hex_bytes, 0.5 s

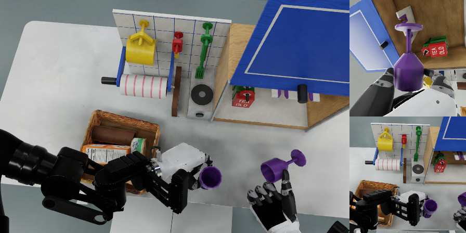R 241 612 81, -3 -37 93, -32 89 34, 47, tips -3 133 204, -1 182 211, -20 118 166, -41 124 160, -62 131 156. L 90 674 63, 66 63 -41, 53 0 85, 6, tips 14 126 199, 15 154 214, 27 115 170, 49 119 164, 70 124 158. Camera 757, 1 95 32, 100 -1 0

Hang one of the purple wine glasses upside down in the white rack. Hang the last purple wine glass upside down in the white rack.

80F8098918C566D3D6FFF800800800800800800800800800800800800800800800800800800800800800FFF800800800800800800800800800800800800800800800
